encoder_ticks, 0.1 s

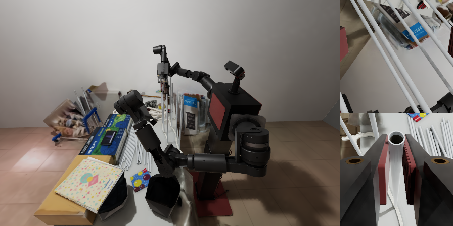R joints -63 21 128 -110 128 104 -15, 381 -232 470, 6 69 -73, 100 -9 0, 10. L joints 7 84 -86 -65 -80 105 -101, 443 8 387, -28 -73 -63, 58 -65 49, 83. Camera 358 736 892, -3 -83 -56, -100 4 0
1331,2288,3502,800,3509,3227,1883,10,2132,3000,1072,1310,1137,3245,904,83

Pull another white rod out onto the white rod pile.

1341,2269,3479,801,3510,3227,1879,0,2116,3017,1052,1298,1092,3244,653,86
